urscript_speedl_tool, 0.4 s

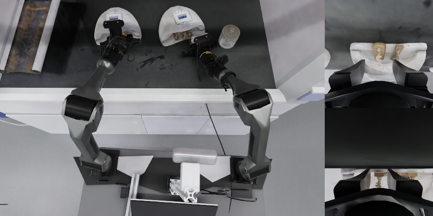R 143 838 606, -30 40 87, -95 0 -32, 28. L -182 778 573, -8 70 71, -99 0 -11, 55. Camera 852, 0 95 31, 100 0 0

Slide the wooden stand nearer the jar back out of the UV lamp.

speedl(in_tool([0.002, 0.005, 0.002, -0.01, 0.00, 0.00]), a=5) # right
rq_move(174) # right
speedl(in_tool([0.000, 0.000, 0.000, 0.00, 0.00, 0.00]), a=5) # left
rq_move(88) # left
